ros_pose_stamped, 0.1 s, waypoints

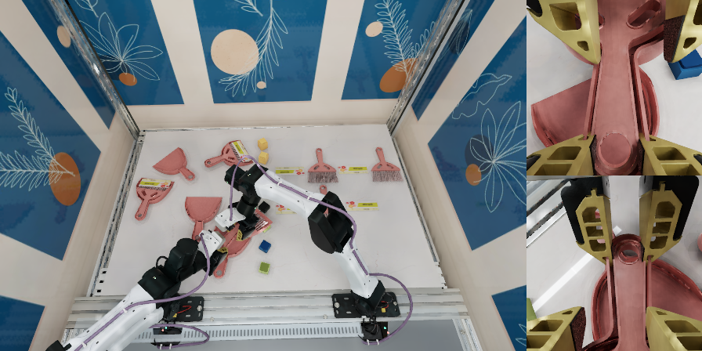R 207 103 102, -48 42 -77, 70 71 -5, 39. L 175 148 69, 59 -57 -57, -70 -72 1, 23. Camera -140 6 974, 55 0 -84, -2 -100 -1
right_pose: {position: {x: 0.2069, y: 0.1034, z: 0.1021}, orientation: {x: -0.366, y: -0.867, z: -0.107, w: 0.320}}
right_gripper: {position: 0.0388}
left_pose: {position: {x: 0.1745, y: 0.1485, z: 0.0692}, orientation: {x: 0.822, y: -0.331, z: 0.429, w: 0.177}}
left_gripper: {position: 0.0233}

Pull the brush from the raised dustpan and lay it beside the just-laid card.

right_pose: {position: {x: 0.2115, y: 0.1141, z: 0.0997}, orientation: {x: -0.368, y: -0.865, z: -0.129, w: 0.316}}
right_gripper: {position: 0.0390}
left_pose: {position: {x: 0.1765, y: 0.1472, z: 0.0738}, orientation: {x: 0.817, y: -0.332, z: 0.437, w: 0.177}}
left_gripper: {position: 0.0000}
